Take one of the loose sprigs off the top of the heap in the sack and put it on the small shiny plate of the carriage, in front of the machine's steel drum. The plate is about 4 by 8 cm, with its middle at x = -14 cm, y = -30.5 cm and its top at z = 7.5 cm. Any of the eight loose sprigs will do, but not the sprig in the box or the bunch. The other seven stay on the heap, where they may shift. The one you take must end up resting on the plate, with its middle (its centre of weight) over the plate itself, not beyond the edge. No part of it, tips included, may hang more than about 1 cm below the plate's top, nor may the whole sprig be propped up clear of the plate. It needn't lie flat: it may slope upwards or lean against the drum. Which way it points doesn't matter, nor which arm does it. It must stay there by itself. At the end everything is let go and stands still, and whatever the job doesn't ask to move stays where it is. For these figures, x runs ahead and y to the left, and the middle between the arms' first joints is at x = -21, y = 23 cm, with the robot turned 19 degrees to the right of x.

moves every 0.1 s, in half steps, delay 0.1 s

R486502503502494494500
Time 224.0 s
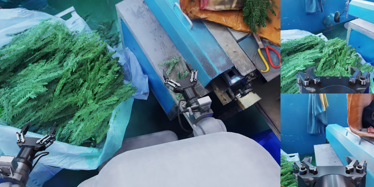C574 R532714340466526591594502534088e591693187 L411719284506558581600499492088e440670138

R472504504505488490500
R447510508506478480500
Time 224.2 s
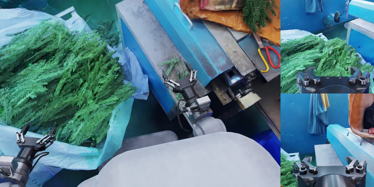C574 R530714340464525590592498538088e592693190 L411719284506558581600499492088e440670138

R433514511506470474500e553512570
R417518516506462468500e561516597
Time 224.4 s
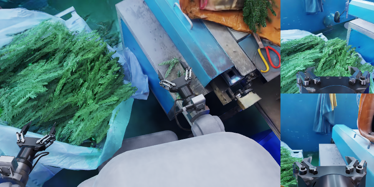C574 R525715341459527587589491545088e596694194 L411719284506558581600499492088e440670138

R408526517507458464500
R408528521505456462500
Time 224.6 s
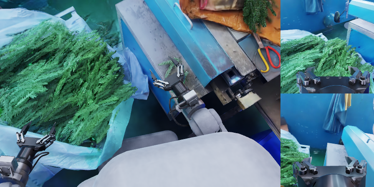C574 R516718342450530581580480556088e601696204 L411719284506558581600499492088e440670138

R412532521503458462500
R416532526501458462500
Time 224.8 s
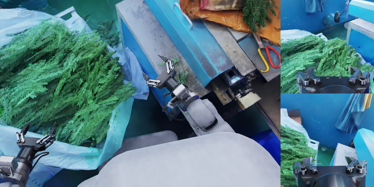C574 R507721344443537573567469568088e605698217 L411719284506558581600499492088e440670138

R416538524497458462500
R426542528497460460500
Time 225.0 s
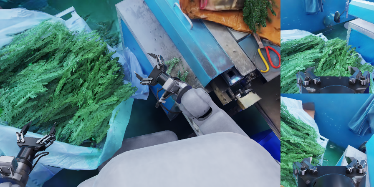C574 R498725346438546564551462577088e607699232 L411719284506558581600499492088e440670138

R430546529495460459500
R436552529493460459500
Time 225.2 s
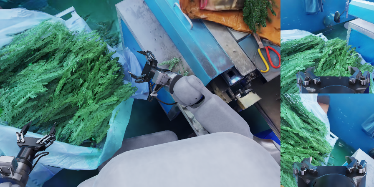C574 R490729348436556553533457584088e606698248 L411719284506558581600499492088e440670138

R441554534493460459500
R447560532491462459500
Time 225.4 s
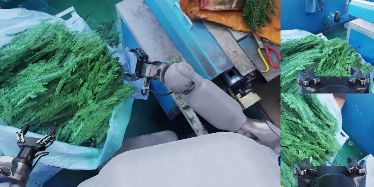C574 R482736350439569539509457590088e601695268 L411719284506558581600499492088e440670138

R453562532489464457500e418470628
R460568529489464457500e405468615
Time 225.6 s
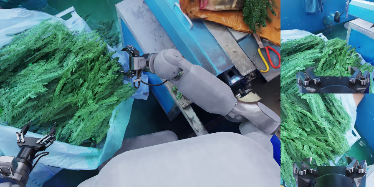C574 R478741352443576531495459591088e595693278 L411719284506558581600499492088e440670138

R464568529487464457500
R478568526487470461500
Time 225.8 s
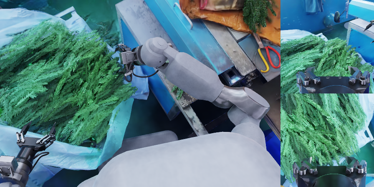C574 R473748354452585520476465591088e585689289 L411719284506558581600499492088e440670138

R484560525491474465500
R495552516492480471500
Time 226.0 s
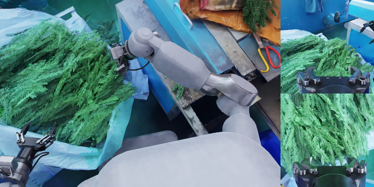C574 R471754356462592512462473588088e576685298 L411719284506558581600499492088e440670138

R495540510494484475500
R501528508495490484500
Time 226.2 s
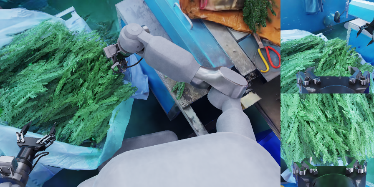C574 R470758357470595507453479586088e568682302 L411719284506558581600499492088e440670138

R500520504497494490500
R506512504498498494500
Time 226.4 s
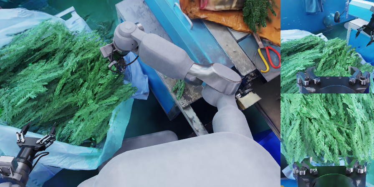C574 R469761357474597505450483585088e564681304 L411719284506558581600499492088e440670138

R500504502e495488510
Re501490508
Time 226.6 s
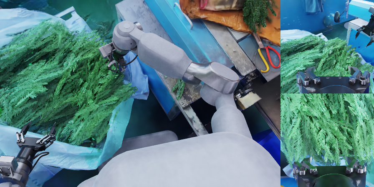C574 R469762357476597504449484584088e563680305 L411719284506558581600499492088e440670138

R504500502
R504502500
